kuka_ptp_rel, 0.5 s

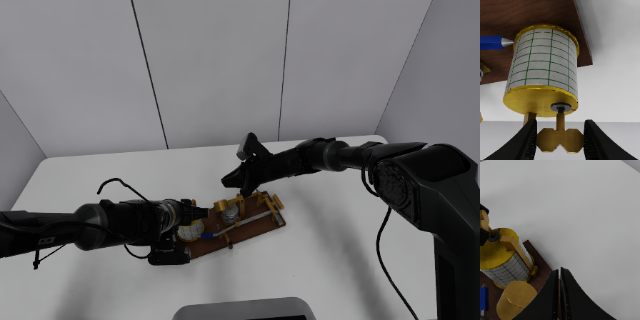R joints 15 126 -81 80 49 -107, 429 -7 125, 19 84 -51, 94 -31 -16, 0. L joints -42 100 -50 69 25 84, 358 112 111, 65 -5 -76, 7 100 -1, 35. Camera -36 -13 635, 73 -4 -69, -7 -100 -1

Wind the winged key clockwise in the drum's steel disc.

L: PTP_REL {A1 -0.50, A2 -0.18, A3 0.26, A4 0.08, A5 0.31, A6 -0.47}
L: GRIP(22.5)
